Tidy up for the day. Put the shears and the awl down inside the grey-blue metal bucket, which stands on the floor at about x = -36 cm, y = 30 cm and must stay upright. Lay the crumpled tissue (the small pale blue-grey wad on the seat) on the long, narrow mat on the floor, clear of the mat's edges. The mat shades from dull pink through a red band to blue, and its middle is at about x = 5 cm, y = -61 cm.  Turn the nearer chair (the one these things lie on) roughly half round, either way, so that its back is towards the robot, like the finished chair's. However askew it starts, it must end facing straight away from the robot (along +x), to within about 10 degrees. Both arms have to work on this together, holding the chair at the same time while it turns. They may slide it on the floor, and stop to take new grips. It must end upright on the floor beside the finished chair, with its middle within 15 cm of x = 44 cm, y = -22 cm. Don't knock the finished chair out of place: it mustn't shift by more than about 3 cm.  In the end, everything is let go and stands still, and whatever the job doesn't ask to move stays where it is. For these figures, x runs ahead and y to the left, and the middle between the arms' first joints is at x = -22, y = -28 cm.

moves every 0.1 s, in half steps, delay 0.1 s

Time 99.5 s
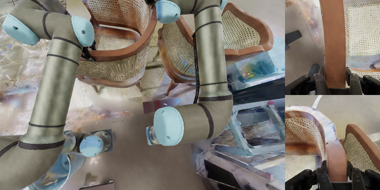C574 R528614399508586550599497488046 L447641338530595489525503597044

R478502471 L466500494502506500490
R478502473498506500490 L468500494502506502490
R478502473 L466500494502506502490
R476502473500506500490 L466500494500506502490
R478502473500504500490 L468500494500506500490
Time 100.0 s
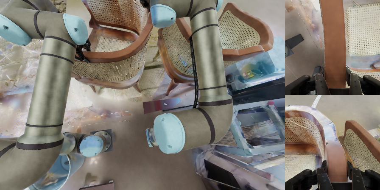C574 R524614393511586550599497483046 L440641336530595488530503595044

R478502473500506500490 L468500494
R478502473500504502490 L468502494500506500490
R475502475500504502490 L468500496
R475502475500504502490 L468500496502506502490
R479502481 L474500499502504502490
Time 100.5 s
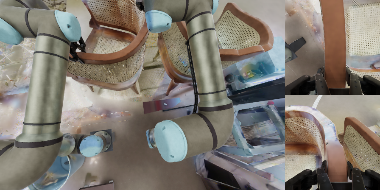C574 R520614387513586549598497479046 L433641334529595486534503594044

R483502485500502500490 L480500499
R490502491 L490500501
R492504496 L494500502
R496504498
R496502498
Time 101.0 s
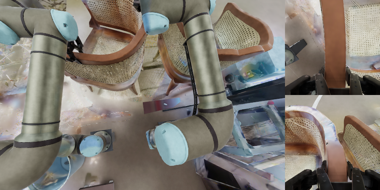C574 R518614385514586549597497477046 L430641334529595486535503594044

R496502498
R494502498
R494502498
R496502498
R496502500
R496502500
R496502500
R496502500
R496502500
R496502498 L496500504500502500490
R496502498 L494500504
R491502489498502502490 L484500501
R483502481498504502490 L476500499500504500490
R477502475500506500490 L468500498500506500490
R477502477500506500490 L468500498500506502490
R477502477 L470502496502506502490
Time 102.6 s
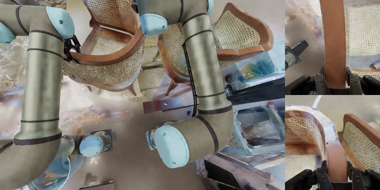C574 R516614382516586549597497474046 L427641333529595485538503592044

R477502477500504502490 L470502498502506502490
R475500477500504500490 L468502498502506500490
R477502475500506500490 L468500498500506500490
R475502477500506500490 L468500500
R477502477 L468500500500506500490
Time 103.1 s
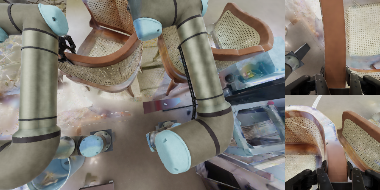C574 R512614377518586548595497470046 L420641332528595484542503590044

R475502477500506502490 L468500500500506500490
R475502477 L468500500500508500490
R475502479498506500490 L470500500502506502490
R475500481500504500490 L470500500502506502490
R475502479500506500490 L470502500
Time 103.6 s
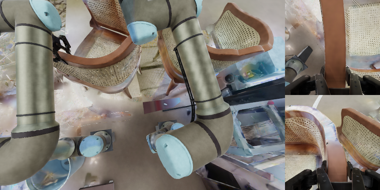C574 R507614372520586547594497465046 L413641332527595483547503588044

R475502479 L470500500500506500490
R475502479500506500490 L470500500
R475502481 L468500502500506500490
R473500480500506500490 L470500502500506500490
R475502481500506502490 L470500502502508500490
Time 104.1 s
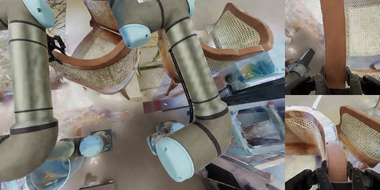C574 R502614367522586546592497461046 L407641331526595481550503586044

R473502480498506500490 L470500502502506500490
R473502480500506500490 L470500502500506500490
R500500500500500500490 L500500500500500500490
R500500500 L500500500500500500490
R516502507 L526498503
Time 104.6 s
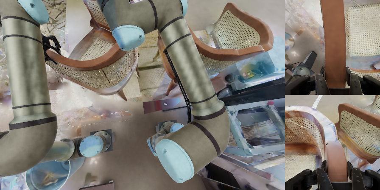C574 R499614364524586545591497458046 L402641331526595480553503585044

R508500504 L506496504
R508500504 L506500502
R504498504
hold
hold
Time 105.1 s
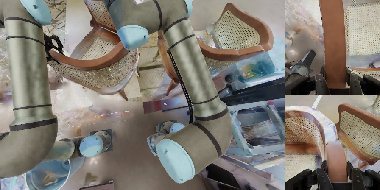C574 R501614365523586545591497459046 L405641332527594481553502585044

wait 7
R496498500 L496500502
R494498498 L494500502
R488496493 L486500501502502500490
R484496491500502500490 L482500501
R481496489 L476500501500504500490
R483496487500504500490 L476500503
R481498487500504500490 L476500503500506500490
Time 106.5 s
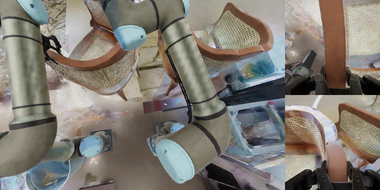C574 R499614363523586545591497458046 L402641332527594480555502584044

R479496487500506500490 L474500503
R479496489 L476500503502506500490
R481496489502504498490 L476500503
R481496489 L476500503500504500490
R481498489500504500490 L476500503
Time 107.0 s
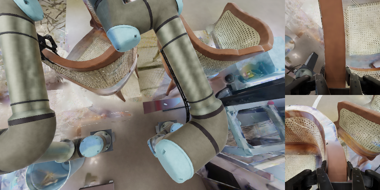C574 R494614360525586544589497455046 L396641332526594480558501582044

R481498489 L478500503500504500490
R481498487500504500490 L478500503
R481498487502504500490 L476500503500506500490
R483498489 L478500503
R483498489500504500490 L480500503502506500490
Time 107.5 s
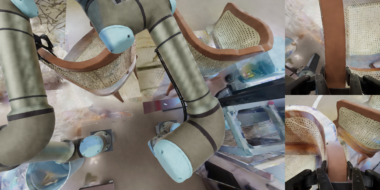C574 R490614357527586543588497452046 L391641332526594479560502580044

R482498491 L480500503
R483498489500506500490 L478500505502504502490
R483498489 L480498505500504502490
R483498489500504500490 L478500505
R482498491500504500490 L480500503500504500490
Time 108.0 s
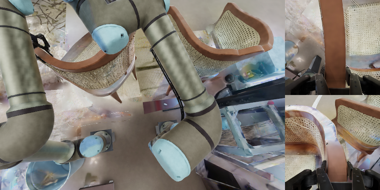C574 R487614354529586542586497449046 L387641333525594478563502578044

R481498489 L478500503
R481498489502504500490 L478500505500506500490
R483500487 L480502503
R483502485502504500490 L480502499502506500490
R483504481 L480506497
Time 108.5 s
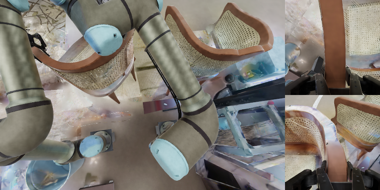C574 R483614352530586542584497447046 L382641333524594477565502576044

R483506479502506500490 L480506495502504500490
R485506481 L482506495
R485506481 L482506495502504500490
R489506485502502500490 L486506495
R491506485 L490508493
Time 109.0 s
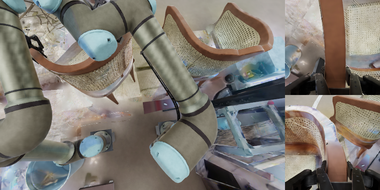C574 R479615347531585542583497444046 L378643332524594478567501574044

R496504492 L496504496
hold
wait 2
R502504496 L500502498
R503506490 L502506492502500502490
R503508488 L503508490
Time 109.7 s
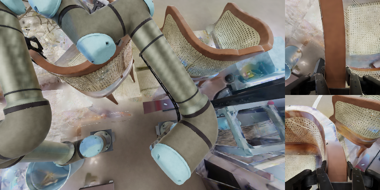C574 R479616345531585542582498443046 L378644330524594478568500574044

R502506492502500500490 L500508492
R502504494 L500504496502500500490
R502504494 L500504496
R500502496 L500504498
R502502496 L500502498
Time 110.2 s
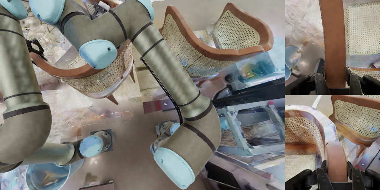C574 R479617343531585542582498443046 L378645328523595478568500574044

R502502496 L500502498
R502502496502500500490 L502504496504500500490
R502500498502500500540 L500502498504500500540
R500498500502500500540 L500500500502500500540
R500496502502500500540 L500496504500500500540
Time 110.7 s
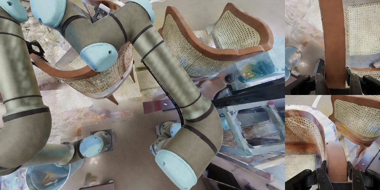C574 R479618342531585543582498443050 L378646328523595480568499574048

R500500500500500500534 L500500500500500500535
R500500500500500500522 L500500500500500500522
R502508498498500500509 L500500500500500500510
R502506500
hold
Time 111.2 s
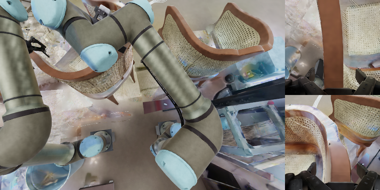C574 R479619342531585542582498443088 L379645328524595480568499574088

hold
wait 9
R493480490
R485460481
R476432473500496500500 L494480504
R474422472498494500500 L490460507
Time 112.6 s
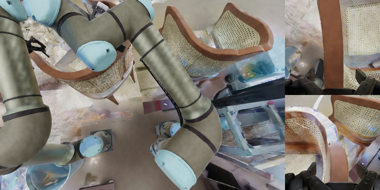C574 R478614340531585543583498444088 L378645328524595480568499574088

R482424499494482500500 L485428511504500504500
R493438526490470501500 L487414509506500508500
R512460571488454501500 L502406496521498523500
R519472593488444503500 L519414481532498538500
R529490620490436501500 L536434464545498551500
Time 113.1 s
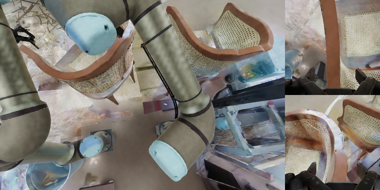C574 R477600345521588543593496463088 L377629329515598487567500574088

R533496626490432503500 L542450458547498555500
R538510640494430502500 L534490466541498546500
R538516648496428504500 L523516477532498536500
R537528656498428502500 L504542494517498519500
R535534658498428502500 L498546502508500508500
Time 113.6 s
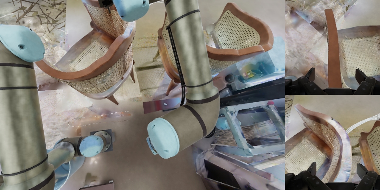C574 R484601375495590542599497517088 L384624322480596517566500575088

R529544658498434500500 L494532506
R521552657498438500500 L496514500
R506566635492452500500
R496572612490462497500
R488572569492482498500
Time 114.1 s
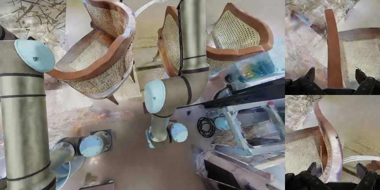C574 R489612409477592533580499560088 L383629323478596519566500575088

R488562541496492498500
R491538512
R494512504
R498504502
hold
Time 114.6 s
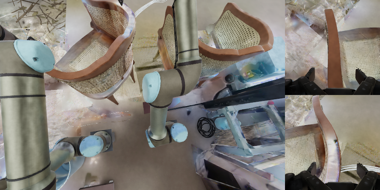C574 R488621416476593529576500565088 L383629323478596519566500575088

hold
R498504500
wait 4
R498520502 L500518502
R498538504 L500536504
R491564510 L493566510
